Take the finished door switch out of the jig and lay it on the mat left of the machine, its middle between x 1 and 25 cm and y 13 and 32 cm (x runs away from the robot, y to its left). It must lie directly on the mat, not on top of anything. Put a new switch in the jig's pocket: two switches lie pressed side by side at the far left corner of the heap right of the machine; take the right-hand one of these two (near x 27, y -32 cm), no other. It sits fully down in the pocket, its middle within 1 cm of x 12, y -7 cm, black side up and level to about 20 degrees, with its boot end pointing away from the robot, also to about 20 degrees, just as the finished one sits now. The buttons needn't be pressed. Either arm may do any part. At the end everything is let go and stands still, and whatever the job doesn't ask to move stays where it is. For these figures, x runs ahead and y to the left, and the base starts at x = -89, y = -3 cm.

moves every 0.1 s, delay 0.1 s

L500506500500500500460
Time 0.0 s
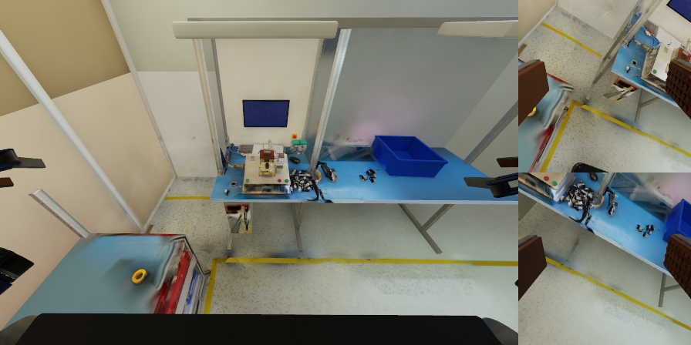C540 R625566330499563578587462532076 L367566329501562578587461530076 E500539

L500513499499500500460
L501515499499500500462
L501515499500501500482
L501514499
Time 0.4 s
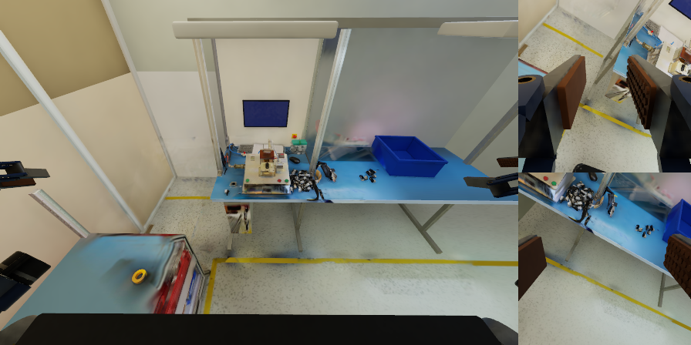C540 R625566330499563578587462532076 L367571329500562578588462530028 E500539

L503513500
L502513500
L502512500
L501514500
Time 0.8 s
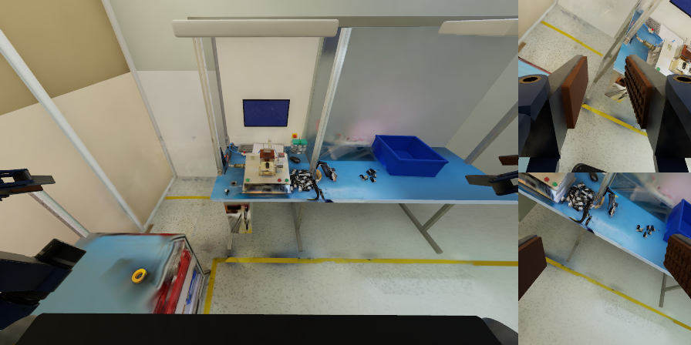C540 R625565330499563578587462532076 L367575330501562578587461530027 E500539

L500516498
L500516499
R500497500 L500516500
R500496500 L500516499
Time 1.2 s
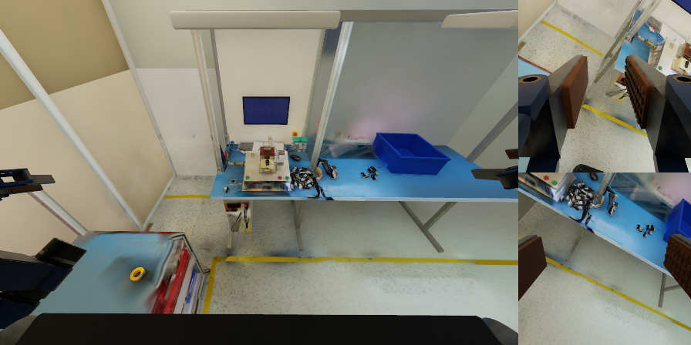C539 R625560327499563578587462532076 L367574327501562579587461529027 E500539

R499495500 L501516499
R499494499 L501516500
R500494499 L500514499
R499494500 L500514499
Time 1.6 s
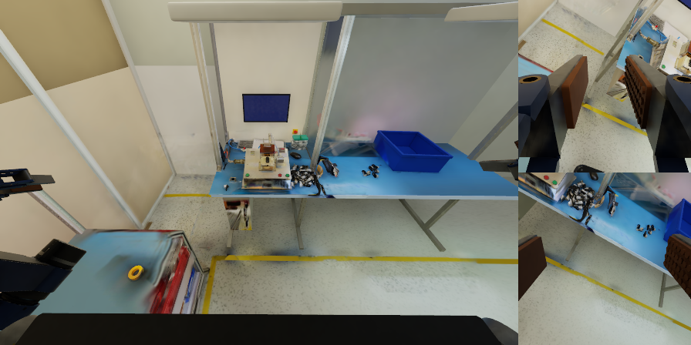C540 R625553325499563578587462532076 L367572325501562578587461530027 E500539

R499493500 L500515498
R500496500 L500516499
R500496499 L501516500
R499495500 L500516500
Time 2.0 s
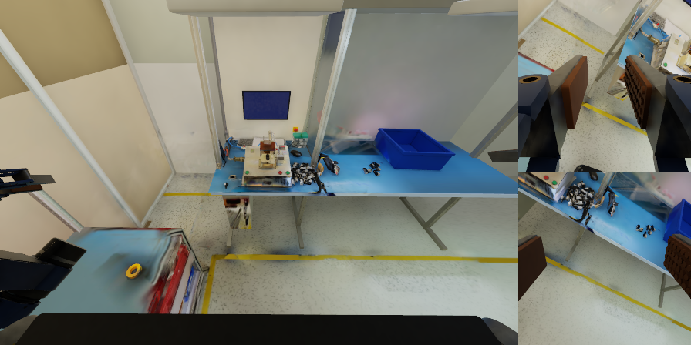C539 R627548329500563578587462531076 L369574331502562579587461529027 E500539

R499494500 L500517499
R499494499 L500516499
R499494500 L500514499
R500495500 L501514499
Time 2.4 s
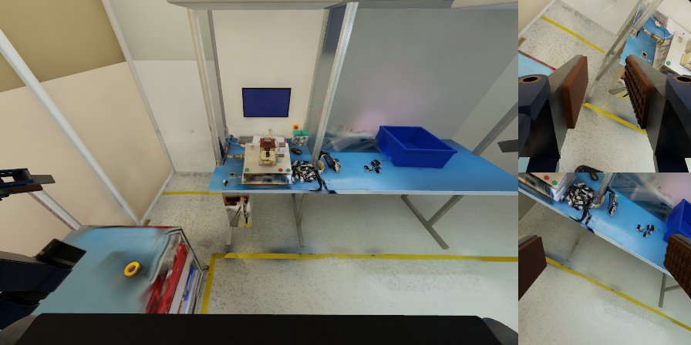C540 R620543330499563578587462532076 L362574330501562578587461530027 E500539

R500493500 L501516498
R499495500 L500516500
R499495500 L500516500
R500495500 L500516499
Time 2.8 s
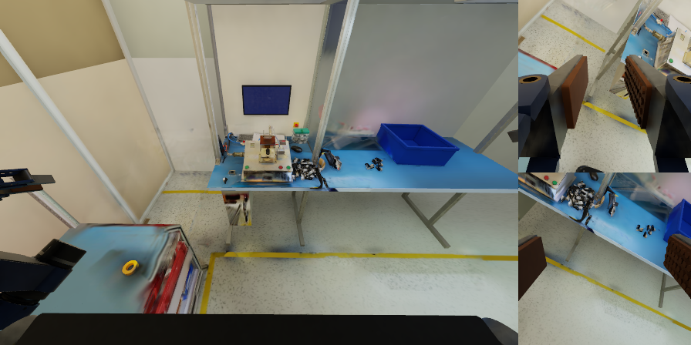C538 R626535332499563578587462532076 L369572331501562579587461530027 E500539

R500495499 L500516499
R499494500 L500516499
R499494500 L501514499
R500495499 L501514499
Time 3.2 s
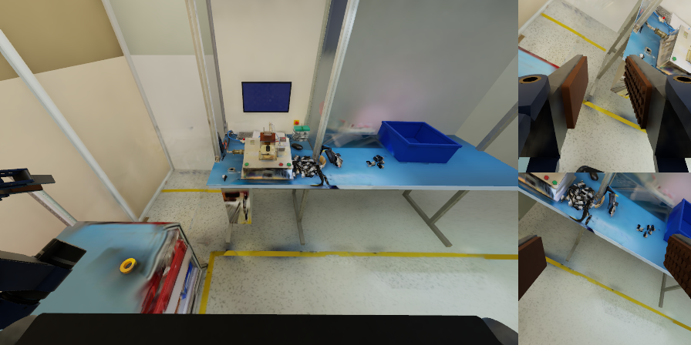C540 R625533331499563578587462532076 L367575330501562578587461530027 E500539

R500493500 L500515498
R499496500 L500516500
R499495500 L500516500
R500494500 L500516499
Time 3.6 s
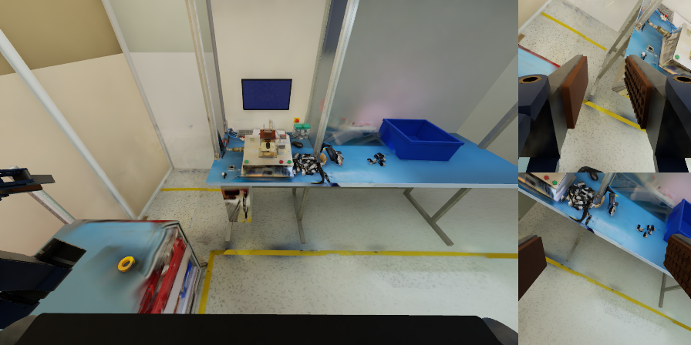C539 R625530333499563578587462532076 L368578332501562579587461530027 E500539

R500495500 L500516499
R499495500 L500516499
R499494499 L501514499
R500494500 L505511502497496495500
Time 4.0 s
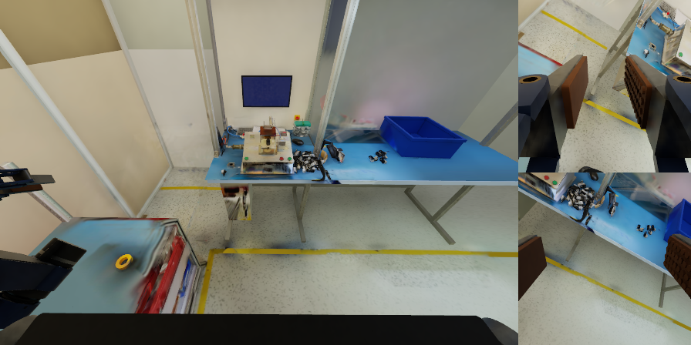C540 R628520330499563578587462532076 L370574330501562578587461529027 E500539

R500493500 L509509505495491490500
R500494500 L503514499493493494500
R500496500 L504513498493493494500
L510509503494490489500
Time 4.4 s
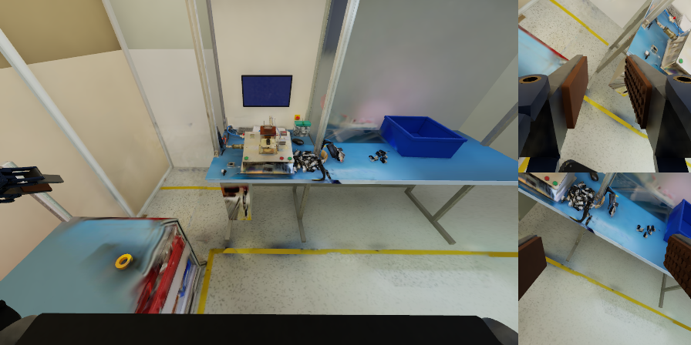C540 R627518330499563578587462532076 L373575332500565576578452540027 E500539

L505509500495494494500
L505509498495493495500
L510508500495489490500
L510509499494488489500
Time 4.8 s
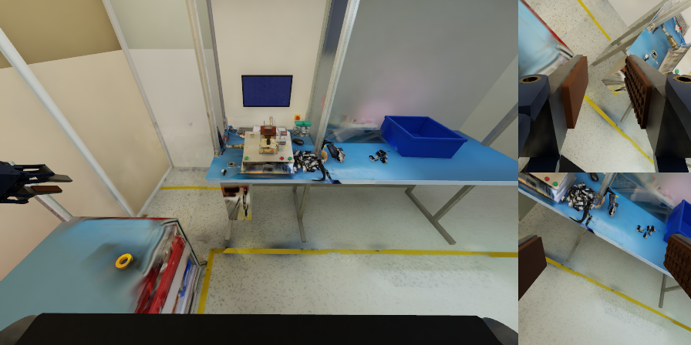C540 R627517330499563578587462532076 L376578334499569572564445554027 E500539

L510509498494488489500
L510508498494488490500
L510508497494487490500
L510508495494487491500
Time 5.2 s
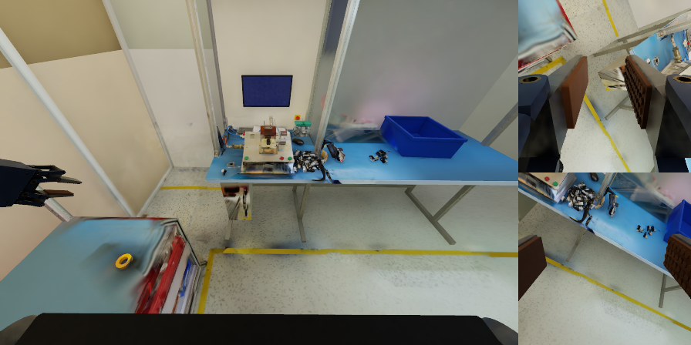C540 R627517330499563578587462532076 L381581333498575566540440569027 E500539

L510508494495487491500
L510507494495487491500
L510507493494487491500
L509507493495487491500
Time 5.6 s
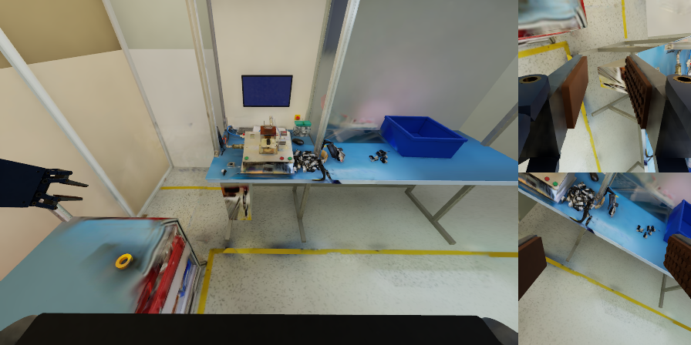C540 R627517330499563578587462532076 L385583332497579561514440579027 E500539

L509507492495486491500
L509507491495485492500
L508507491495486492500
L508506490495486492500
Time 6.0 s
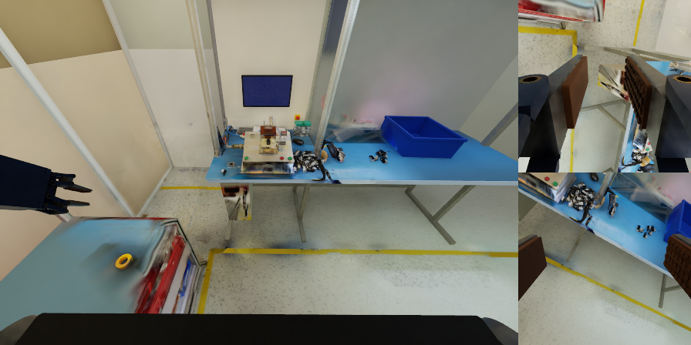C540 R628517330499563578587462532076 L389586329495584554487446583027 E500539

L508506489495485492500
L508506490495485493500
L507506490495485493500
L504504493497492497500
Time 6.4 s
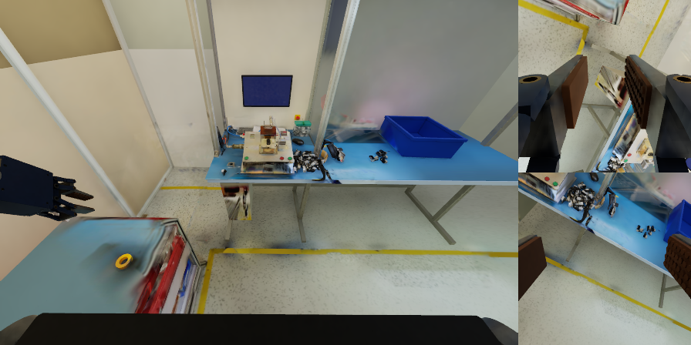C540 R628517330499563578587462532076 L392587325494587548463453580027 E500539

L503503493497492497500
L505504491496488494500
L504504493497492496500
L503503493497492497500
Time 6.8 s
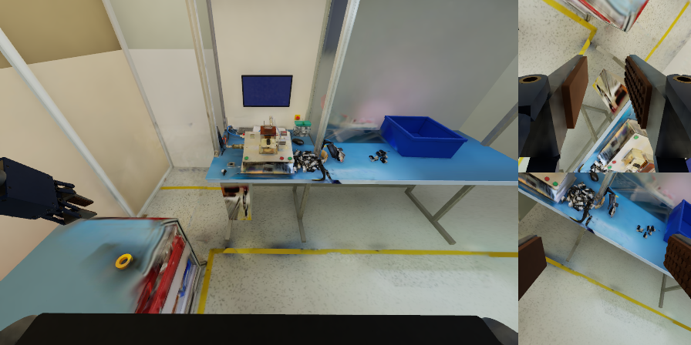C540 R628517330499563578587462532076 L394589322494590544447460575027 E500539

L504503492497489496500
L504504493497490497500
L503504493497491497500
L503503493497491497500
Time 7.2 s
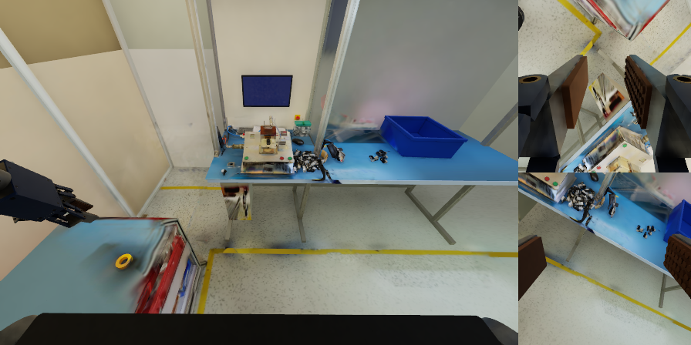C540 R628517330499563578587462532076 L396590319493592539432467566027 E500539

L502502493497492497500
L502502494497493498500
L502503495497493498500
L502503495498493498500
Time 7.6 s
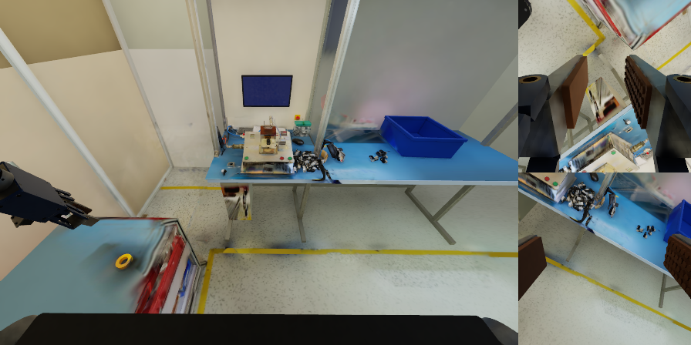C540 R628517330499563578587462532076 L397591317492593535423472557027 E500539

L501502495498494498500
L501502495498495499500
L501502496498495499500
L501501497498496499500
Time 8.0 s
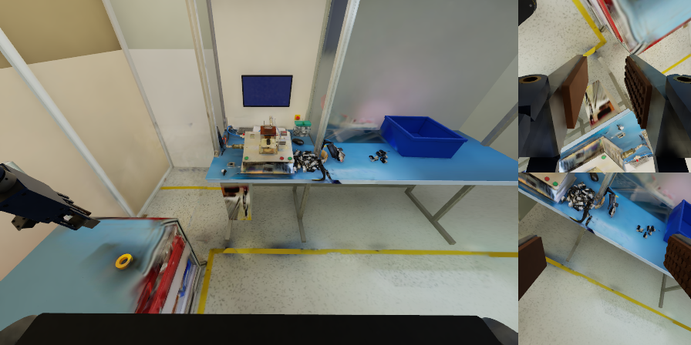C540 R628517330499563578587462532076 L397591316492594533417475550027 E500539

L501501497498496499500
L501502496498495499500
L501502496498495499500
L501501496498495499500
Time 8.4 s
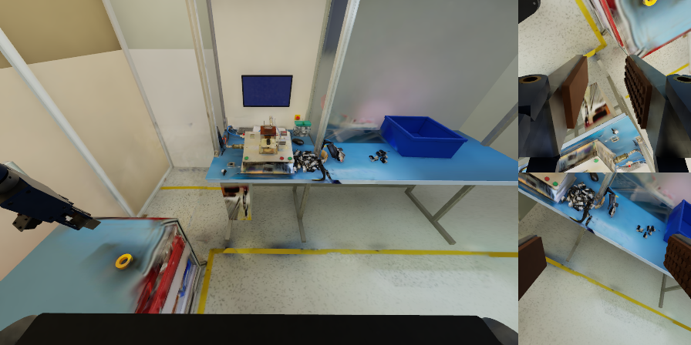C540 R628517330499563578587462532076 L398592315491595531413478544027 E500539

L501501496498495499500
L501502496498495499500
L501502497498496499500
L501502497498494499500
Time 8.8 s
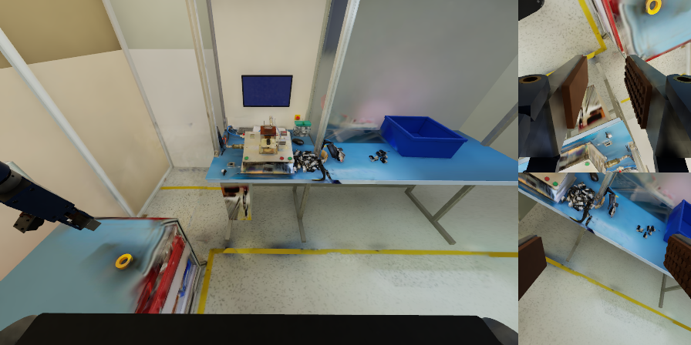C540 R628517330499563578587462532076 L398592314491595528410480538027 E500539

L500502496498491498500
L500501496497491498500
L501501497497493498500
L501501497498497500500
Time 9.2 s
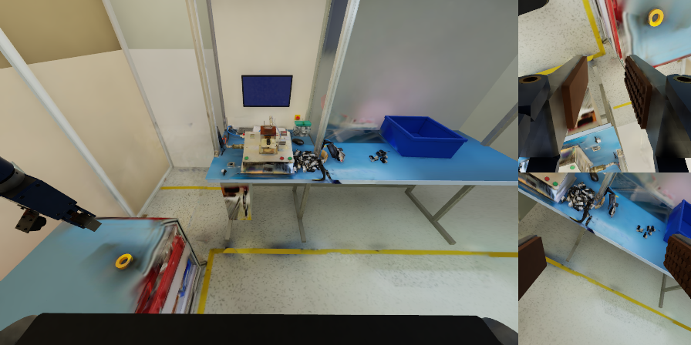C540 R628517330499563578587462532076 L399592313490596525405484526027 E500539

L500501498
hold
L499501498
L500501498
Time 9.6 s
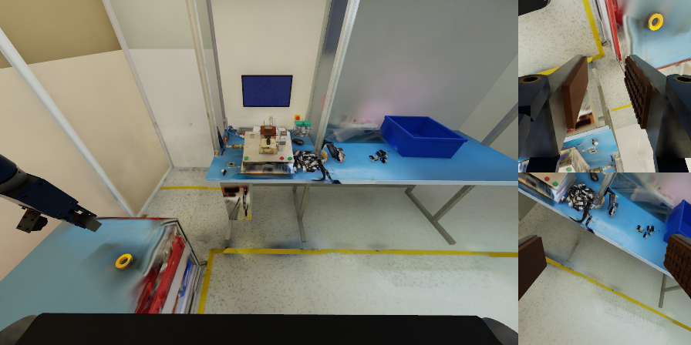C540 R628517330499563578587462532076 L399592313490597524404484525027 E500539

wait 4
B505499498
B509497496
B514496495
B517494493
B518494493
B518494493
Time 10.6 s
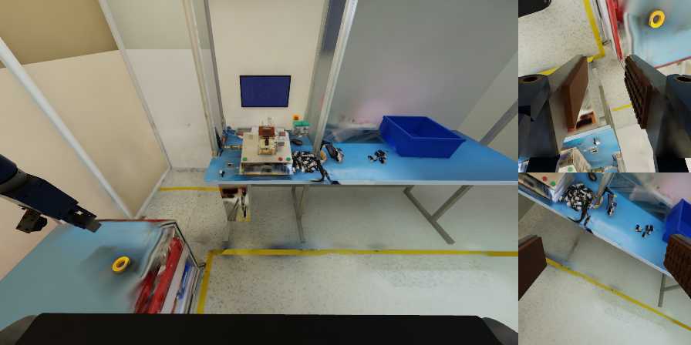C539 R626516331499563578587462532076 L398592313490597523404484525027 E500539

B518494493
B518494493
B518494492
B518494492
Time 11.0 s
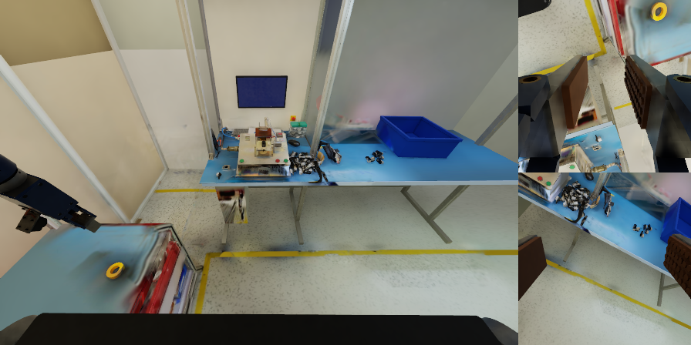C540 R623520327499563578587462532076 L394595310490597523405484525027 E500539

B518494492
B518494492
B518494493
B519493493
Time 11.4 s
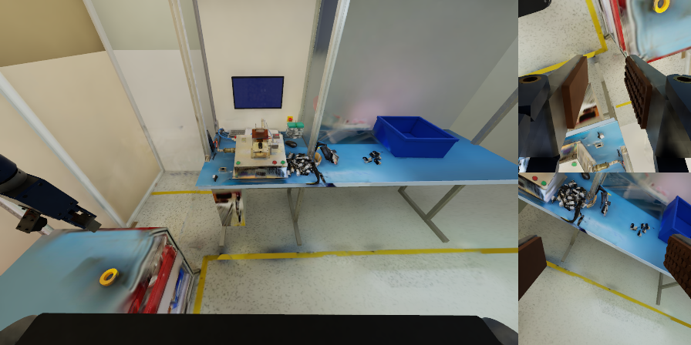C539 R626518331499563578587462532076 L397593313490597523404484525027 E500539

B519493493
B519493493
B518494492
B518494492
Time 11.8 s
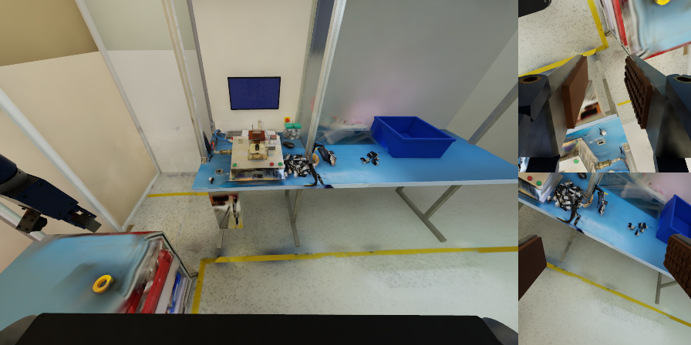C539 R627519330500563578587462531076 L399594314490597523405484525027 E500539

B518494493
B518494493
B518494493
B518494492
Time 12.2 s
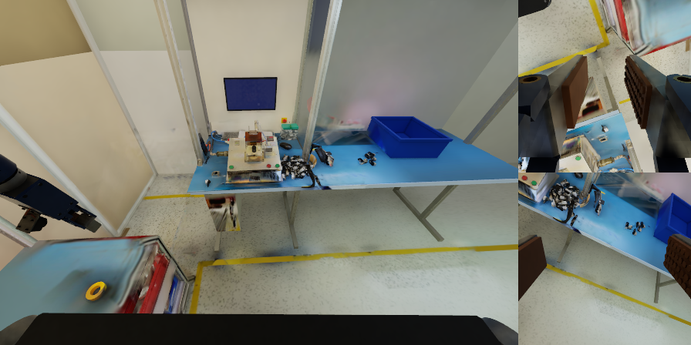C540 R627517330499563578587462532076 L399592313490597523405484525027 E500539

B518494492
B518494493
B518494492
B518494492
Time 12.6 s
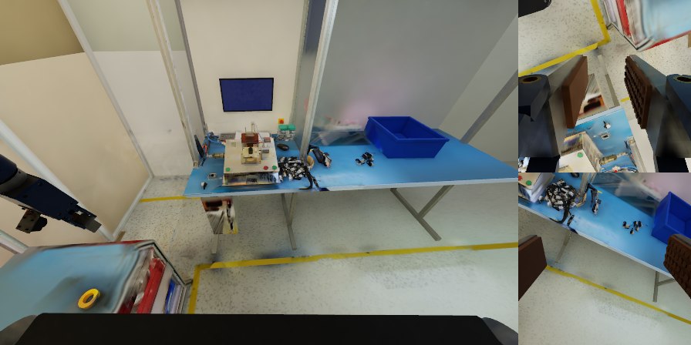C540 R626517325499563578587462532076 L397593306490597523404484524027 E500539

B518494493
B518494493
B519494493
B519494493
